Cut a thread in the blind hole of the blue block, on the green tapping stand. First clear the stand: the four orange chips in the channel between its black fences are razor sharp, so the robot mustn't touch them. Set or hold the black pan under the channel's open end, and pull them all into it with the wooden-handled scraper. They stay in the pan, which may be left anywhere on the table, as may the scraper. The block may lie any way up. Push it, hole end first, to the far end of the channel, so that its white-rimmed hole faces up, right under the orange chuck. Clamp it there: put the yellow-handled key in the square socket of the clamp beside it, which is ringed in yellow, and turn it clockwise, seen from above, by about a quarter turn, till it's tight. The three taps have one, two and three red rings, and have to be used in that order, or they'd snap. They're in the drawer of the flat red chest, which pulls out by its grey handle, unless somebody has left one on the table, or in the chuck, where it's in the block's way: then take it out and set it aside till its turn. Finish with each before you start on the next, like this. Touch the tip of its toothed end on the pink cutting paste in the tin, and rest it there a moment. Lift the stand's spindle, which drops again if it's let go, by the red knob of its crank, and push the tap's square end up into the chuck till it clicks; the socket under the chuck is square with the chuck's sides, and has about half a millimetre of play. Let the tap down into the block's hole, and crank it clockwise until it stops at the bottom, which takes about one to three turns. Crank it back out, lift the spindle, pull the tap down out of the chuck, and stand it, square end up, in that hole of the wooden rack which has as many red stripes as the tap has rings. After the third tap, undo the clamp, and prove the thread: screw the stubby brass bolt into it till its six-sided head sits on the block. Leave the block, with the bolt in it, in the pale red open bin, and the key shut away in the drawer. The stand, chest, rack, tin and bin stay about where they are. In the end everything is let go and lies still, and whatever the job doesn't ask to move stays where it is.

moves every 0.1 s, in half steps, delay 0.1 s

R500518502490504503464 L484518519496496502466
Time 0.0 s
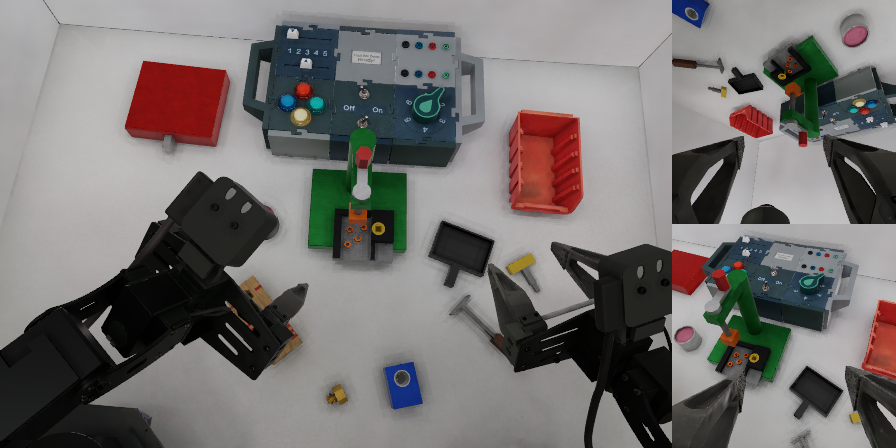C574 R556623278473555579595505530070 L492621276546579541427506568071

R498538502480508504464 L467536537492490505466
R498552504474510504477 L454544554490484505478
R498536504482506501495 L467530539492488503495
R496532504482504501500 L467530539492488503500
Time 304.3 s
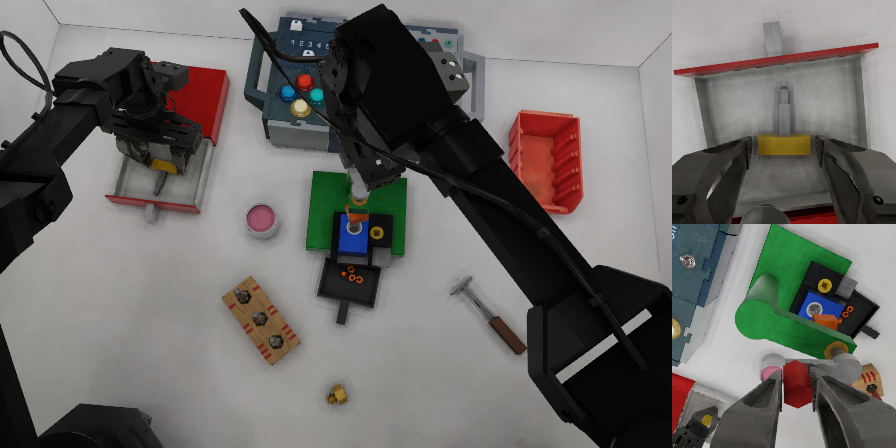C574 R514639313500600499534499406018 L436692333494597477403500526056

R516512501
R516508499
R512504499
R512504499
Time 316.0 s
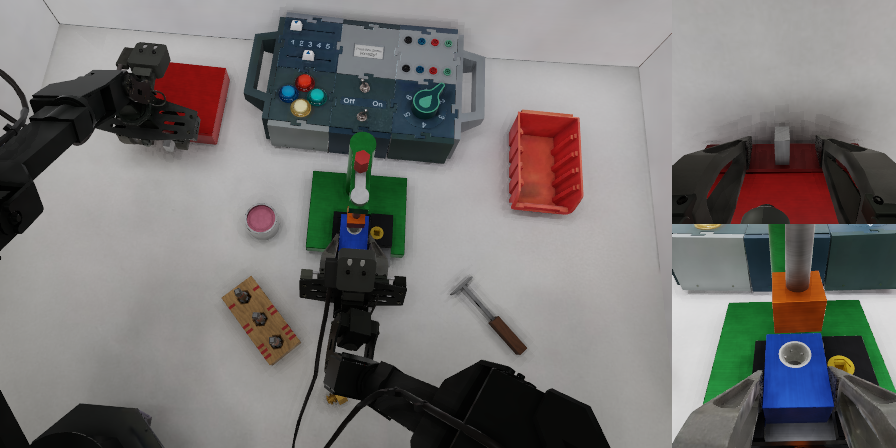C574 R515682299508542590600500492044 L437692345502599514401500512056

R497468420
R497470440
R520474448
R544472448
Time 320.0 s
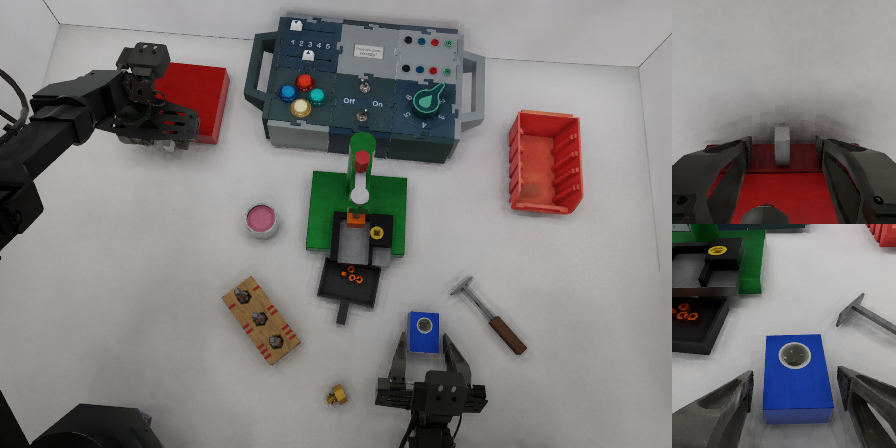C574 R542689262507542590600500492059 L437692345502599514401500512056

R505472486
R508446473496498498500
R504450476
R509468485484494495500
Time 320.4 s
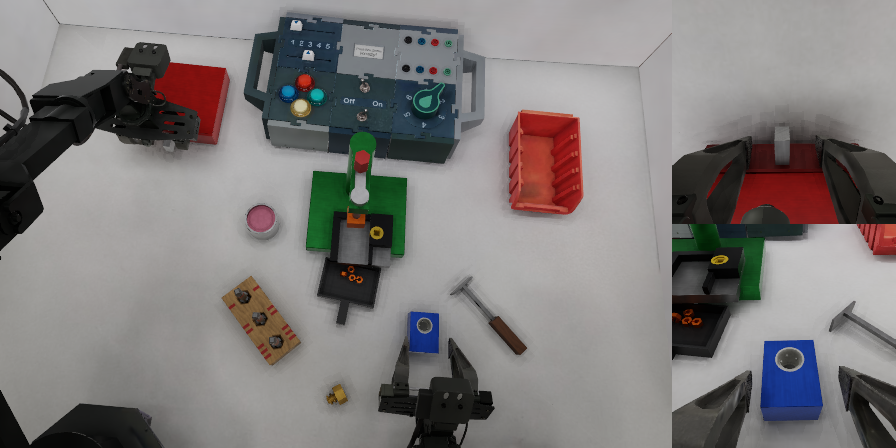C574 R542684260507543590600500493060 L437692345502599514401500512056

R514480495471490492500
R520484502461486491500
R529484508457488491500
R533484511459482489500
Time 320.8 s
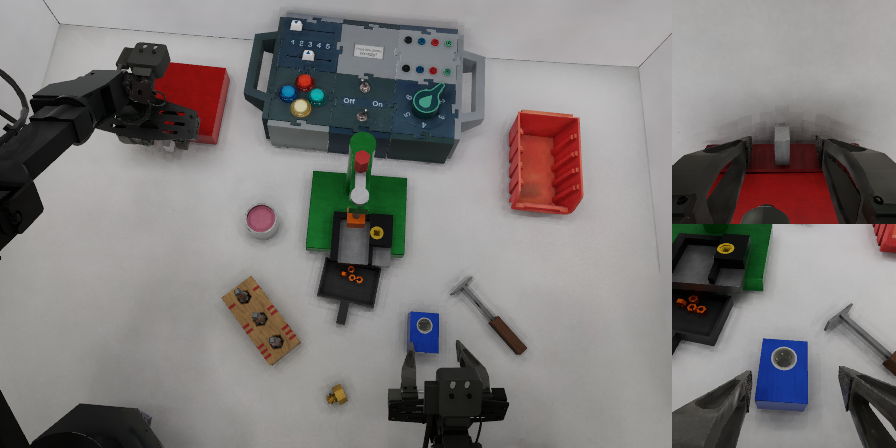C574 R544680259503557582600493501060 L437692345502599514401500512056

R535484511461478491500
R535484515467472491500
R533482515473468490500
R531482515479464488500
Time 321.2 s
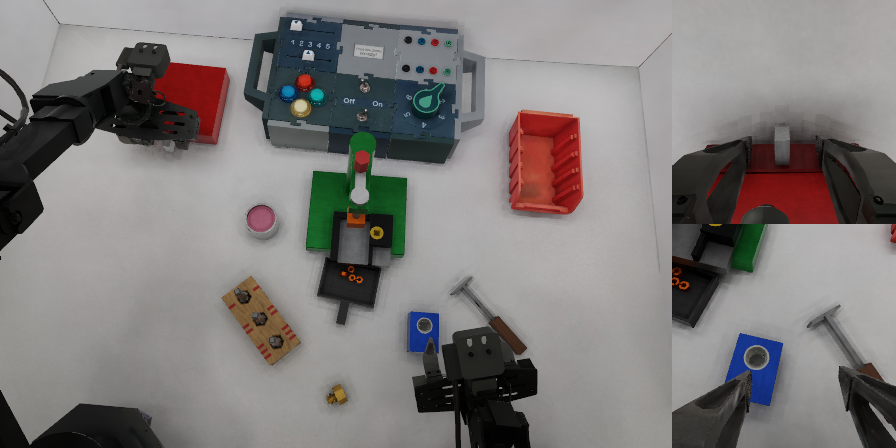C574 R551677261497573568598487518060 L437692345502599514401500512056

R527482516483460485500
R527484516487460483500
R525484516491460483500
R522482518495462484500 L499478486
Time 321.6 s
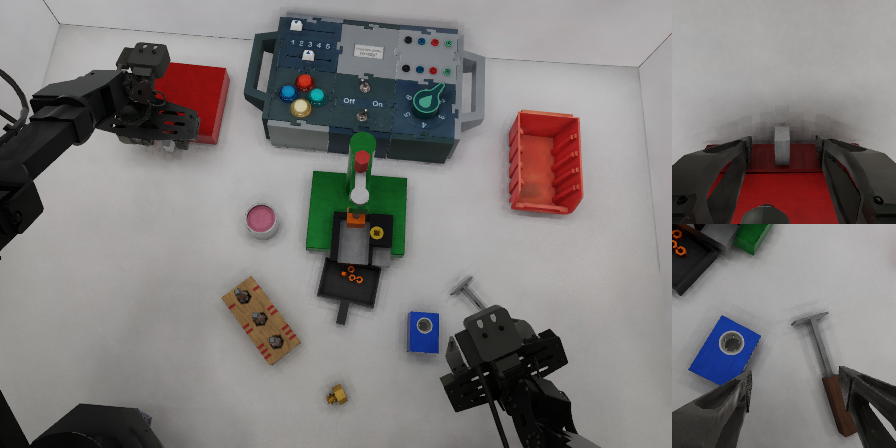C574 R557674263491581558588479542060 L437692345502599514401500512056

R520480520497466486500 L498458470
R516480523497470488500 L499432464
R512482525497472488500 L503414466502502502500
R510484525499474488500 L503420468
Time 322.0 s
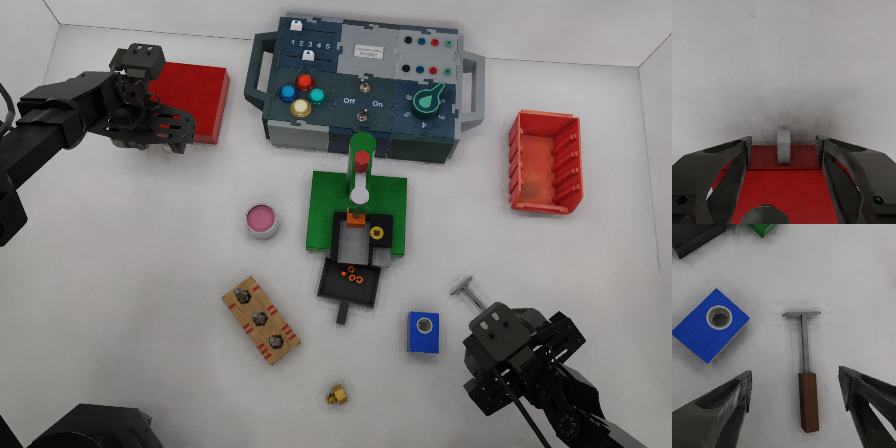C574 R561672264488584553575473560060 L437686340502599513401500512056

R510484523499474488500 L510432455496508504500
R510484523499474488500 L519440442492514505500
R510482523499474488500 L527442434491516507500
R508484523499478488500 L530450427491518507500
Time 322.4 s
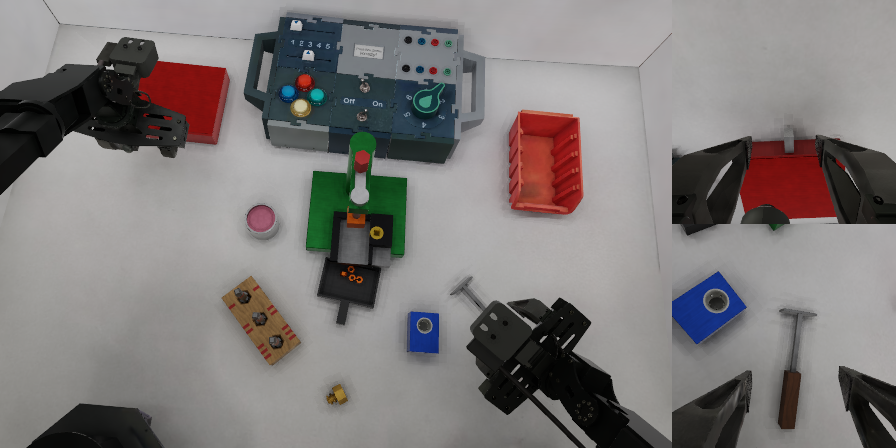C574 R563671265485586549562469572060 L438674333500599511401498517056

R508486521499482490500 L532454425491520507500
R508488519499482490500 L534458425491518507500
R506488520502490496500 L524474446492512505500
R506488520502490496500 L528482448492514505500
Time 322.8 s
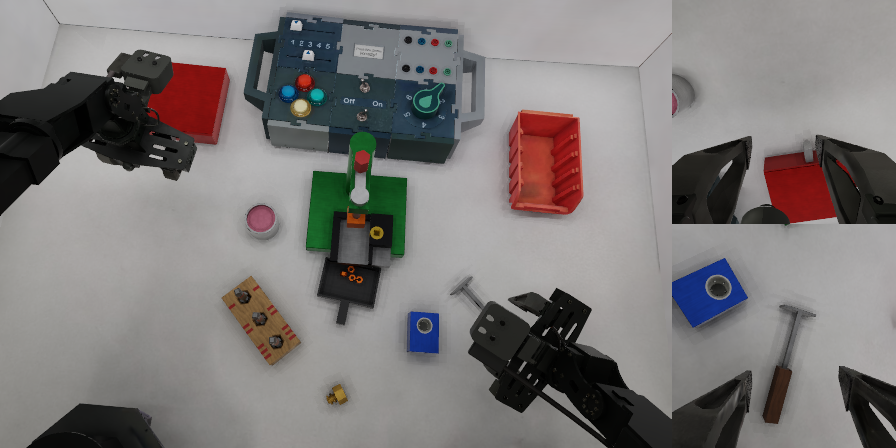C574 R565670265485588546551467579060 L443667321497600506404496526056

R506488520500488496500 L533488439492514505500
R506488520500486494500 L544486428491518507500
R506490520500492496500 L534490447492512505500
R508488521502488494500 L536496447492512505500
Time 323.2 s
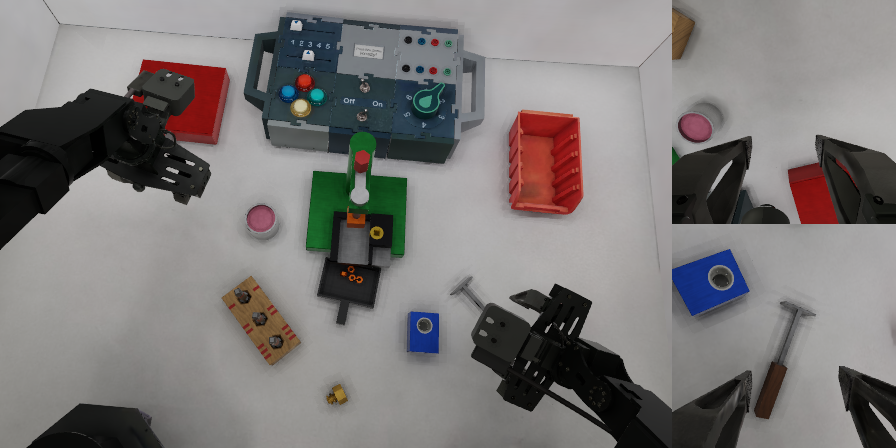C574 R565670266484589544544466583060 L449664312495600503407494535056

R512486523499480492500 L537498441493512507500
R514486521497476490500 L548500430491516507500
R510486521499486492500 L540502447492512505500
R510488519499484492500 L538502447490512505500
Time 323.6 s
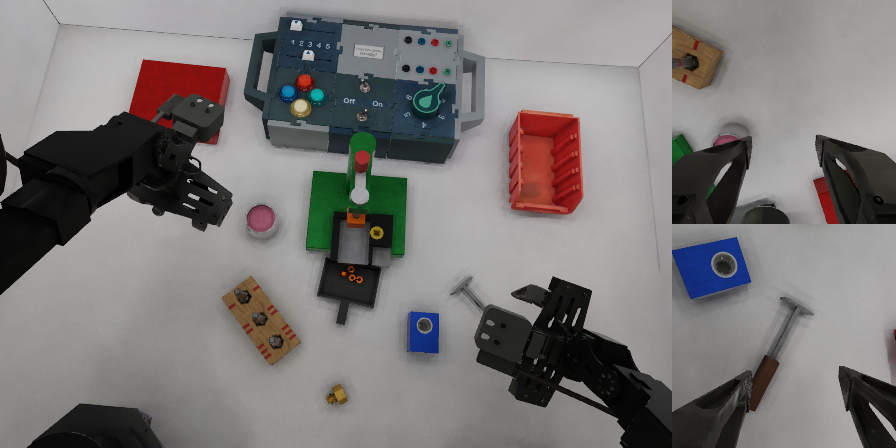C574 R567669267484590541532466588060 L456663303492600500410493543056

R510488519499478490500 L537504441491512507500
R514486521497476490500 L548502430491514507500
R512488519498486494500 L536502447492512505500
R512488519498484494500 L536502447493512507500
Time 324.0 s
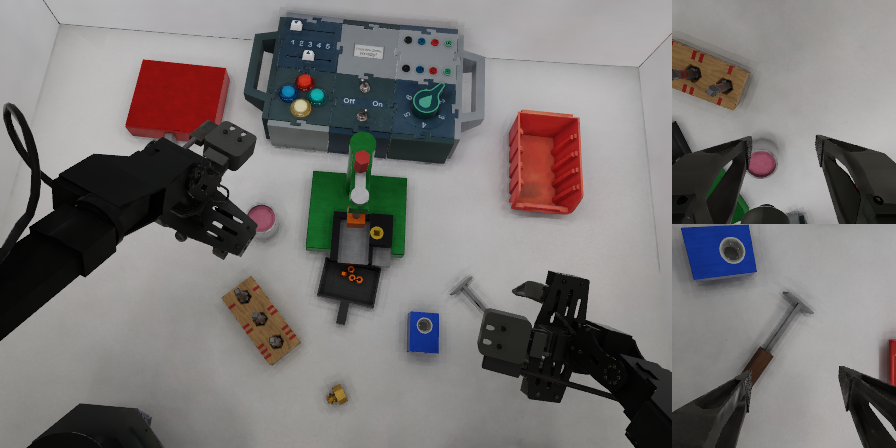C574 R568668267484591537519466592060 L464663293489599496413493550056

R512488521497480492500 L535504441491512507500
R514488521495476490500 L548502428489516507500
R512490519497484492500 L536504445491512507500
R511490517497482492500 L534502447491510507500
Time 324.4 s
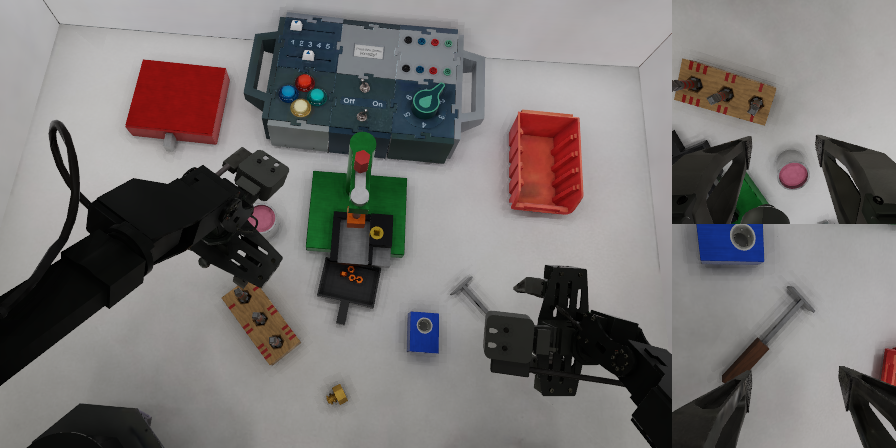C574 R570667268485593533505467594060 L471663284486599493418492557057

R514488519497478490500 L535504439491512507500
R516488519495476490500 L546504428489514507500
R512490519497484492500 L534504445493512507500
R512488519498484494500 L532504447491512507500
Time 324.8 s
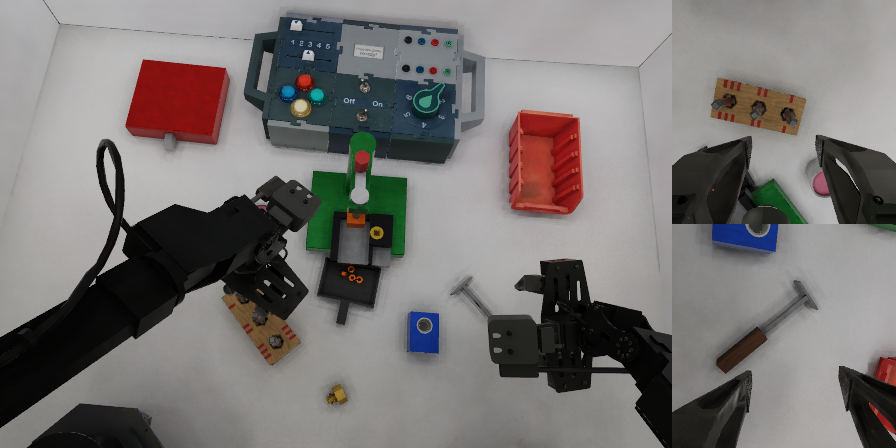C574 R571666269486595529491470595060 L478663275483598490423493563057

R514488519497480492500 L535506441491512509500
R516488519495476490500 L546504430489514509500
R512490519495484492500 L534508447491512507500
R511490517495482492500 L536506451491512507500
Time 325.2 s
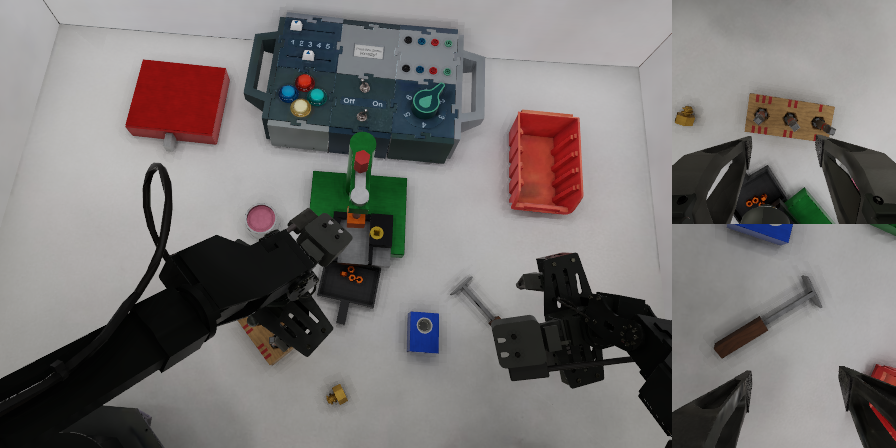C574 R573665269487596525478473594060 L485663265479597488428493569057

R514488519495478492500 L540508447491512509500
R515488517493474493500 L553508433491516509500
R513490517496484494500 L538506449493512509500
R513488517496482494500 L538516455491512509500
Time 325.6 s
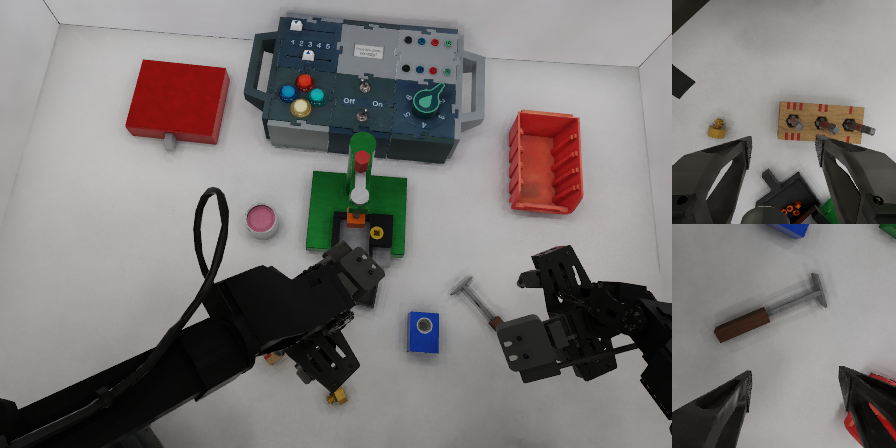C574 R574665270488597520465478591060 L492663256475596486434494575057

R514488519495478492500 L544528454491514509500
R515488517493476491500 L554534445489518509500
R513488517498484494500 L539526459493512507500
R511490515496482494500 L536538469491512509500
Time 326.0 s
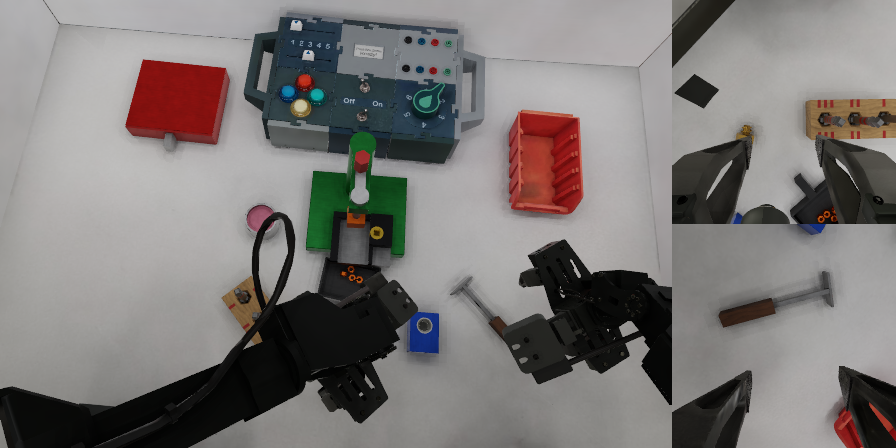C574 R575664270490598515453482586060 L499667249471594484441496581057

R514488519495478492500 L538552477491512509500
R515488517493476491500 L544562474489516511500
R513490515496484494500 L532548477493514507500
R511488517496486494500 L527544484495512506500
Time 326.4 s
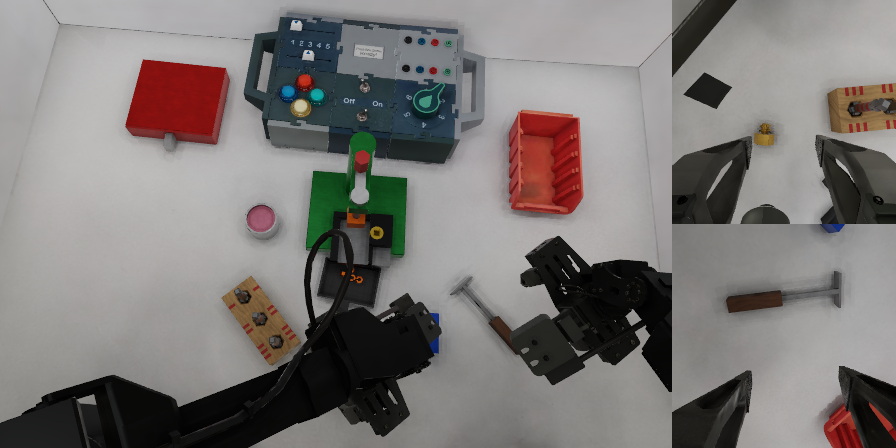C574 R577663271493599510441488579060 L507676244465592481448498585057

R511490517496484494500 L523542490495510506500
R509490515496484494500 L521544492495510506500
R509488515498488496500 L517538491494510504500
R507490515498490496500 L515532491494508504500
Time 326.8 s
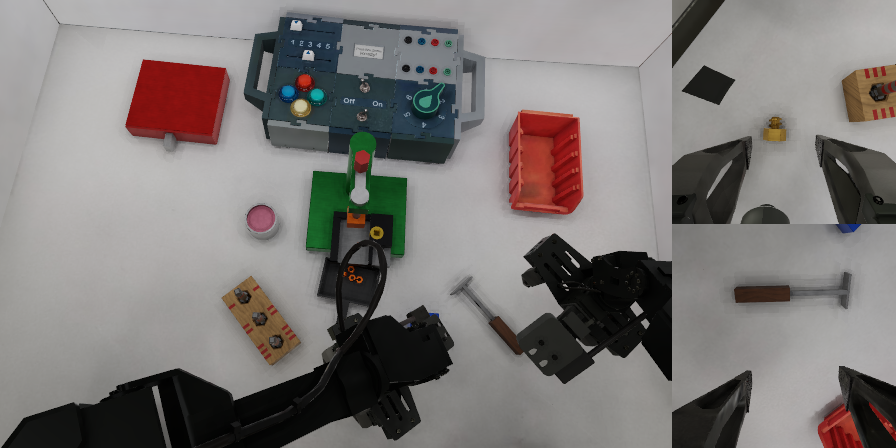C574 R578663271495600507435492575060 L510681244462591481452498588057

R507490515498492498500 L511526491496506504500
R505492514498492498500 L509522493496506504500
R505492512498492498500 L507520493496506502500
R505492514500494498500 L505516494496506504500
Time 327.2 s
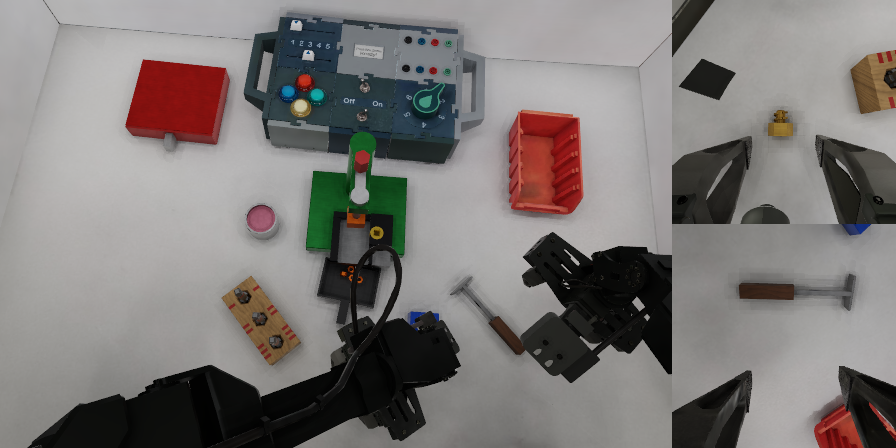C574 R579662271496600505431494572060 L512685243461590481454499589057

R511490515496482494500 L502510494
R515486517491470491500 L502506494
R513488517491474493500 L500506494
R505490516496486496500 L498504496
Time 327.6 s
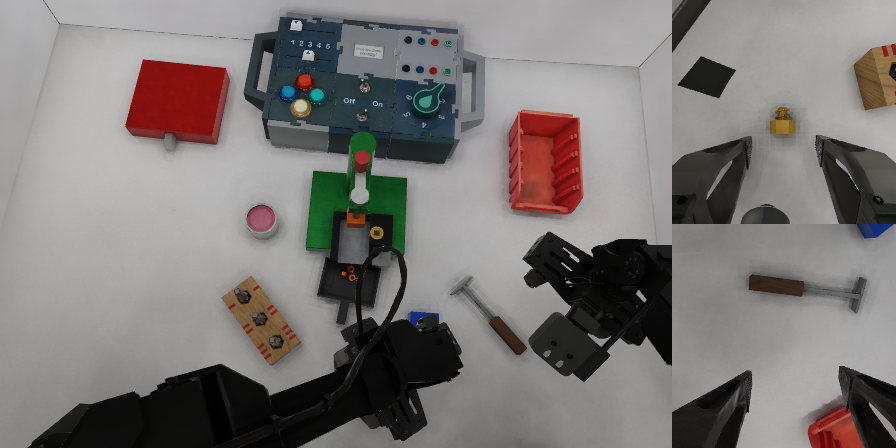C574 R580662272499600501424499565060 L513686243461590481455500589057

R503492514 L500504496
R501492514 L498504496
R501492512
R501492512
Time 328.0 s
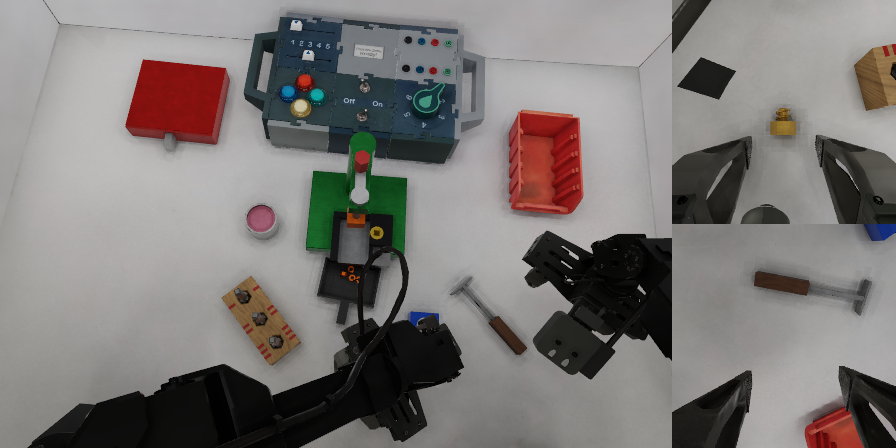C574 R581661272500600499422500562060 L513687242460589481456500590057

R501494508
R500496506
hold
hold
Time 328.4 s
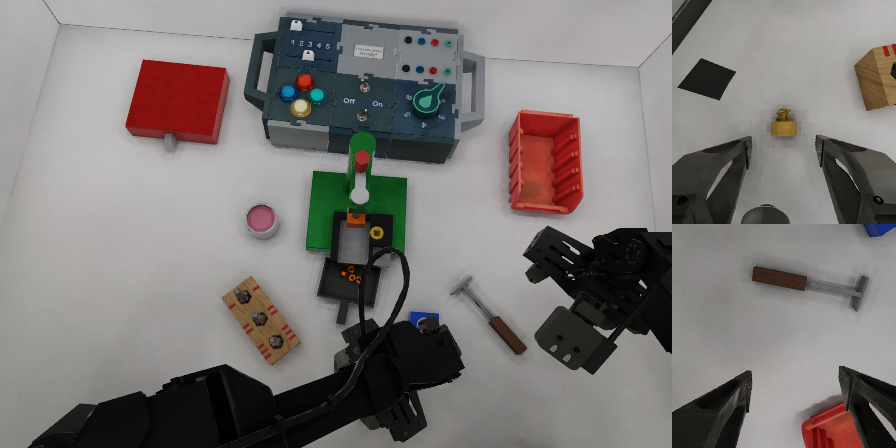C574 R581660273500600500421500561060 L513687242459589480456500590057

hold
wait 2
L496512496500500500490
L492520495500500500490
L487526493500500500493
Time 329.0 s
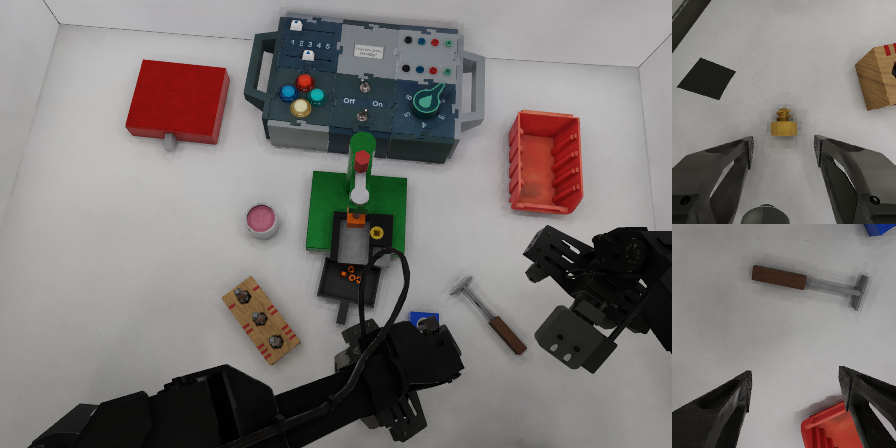C574 R581660274500600500421500561060 L513688242460590481456500590049

L485518493
L484516495
L483518493
L483520493
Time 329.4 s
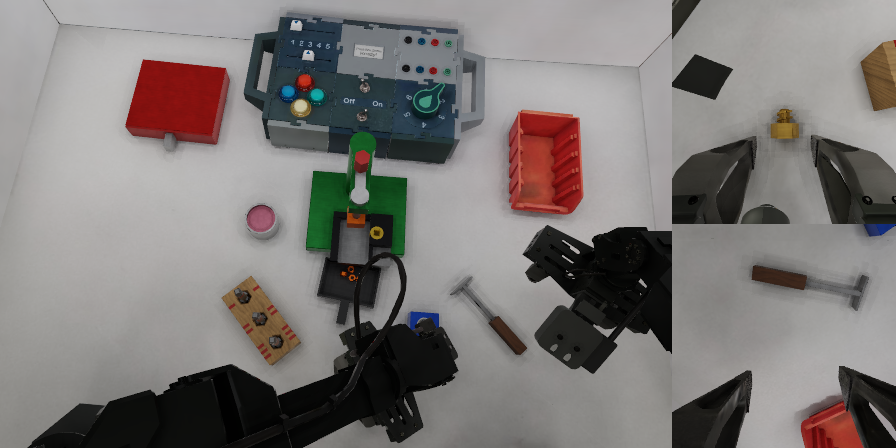C574 R581660274500600500421500561060 L512690242460590481456500590048

L485518493
L483520493
L485514493
L488510495
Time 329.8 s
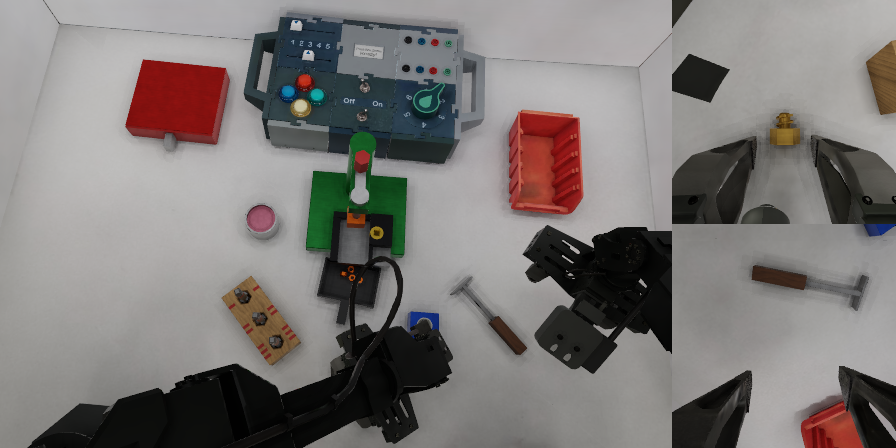C574 R581660274500600500421500561060 L511693241460590481456500590048

L488508495
L490504497
L488504495
L492502497
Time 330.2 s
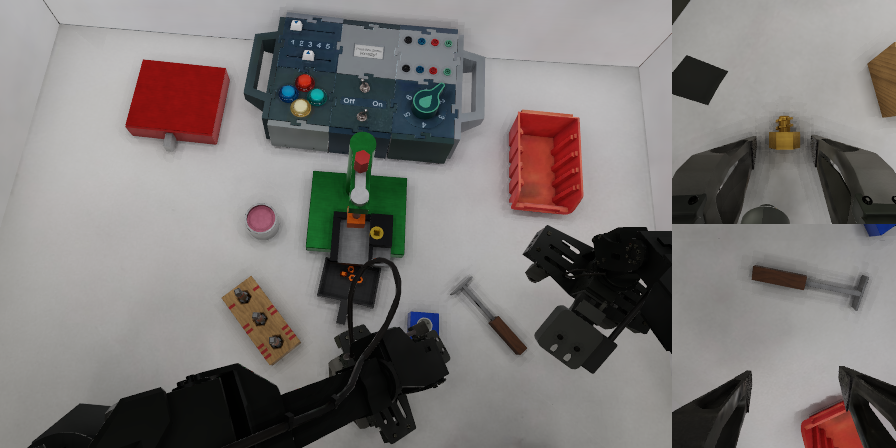C574 R581660274500600500421500561060 L510694241460590481456500590048

L496502498
hold
hold
hold
L500500500500500500460
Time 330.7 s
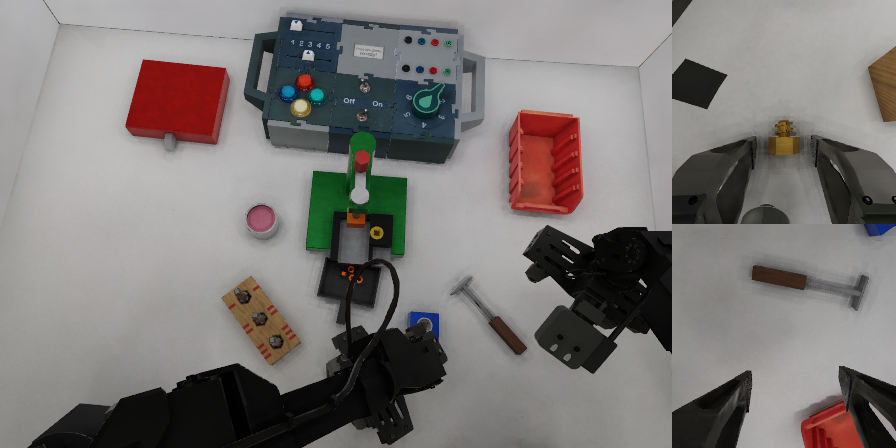C574 R581660274500600500421500561060 L509694241459589481456500590048

L500500500500500500460
L498500502500500500466
L500498500500500500474
L500500500500500500474
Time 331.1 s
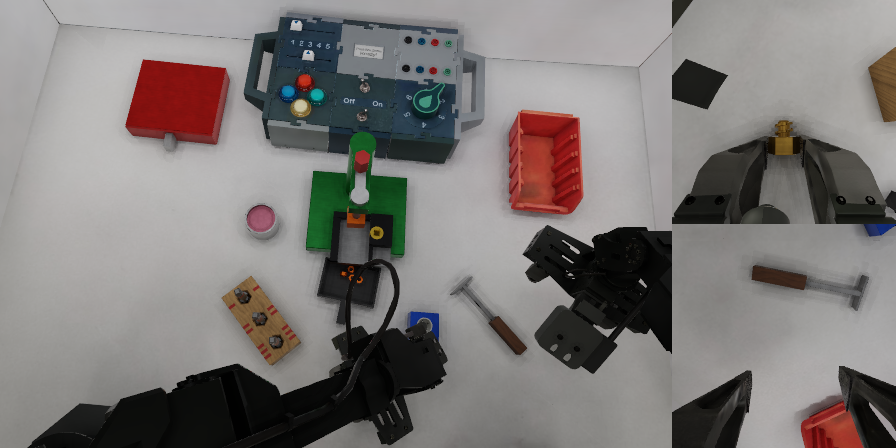C574 R581660274500600500421500561060 L509694241459589481456500590027

L500500500500500500474
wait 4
L504474504502500496490
L510448503503500494490
L517448507510504479490
L521460508515508465490
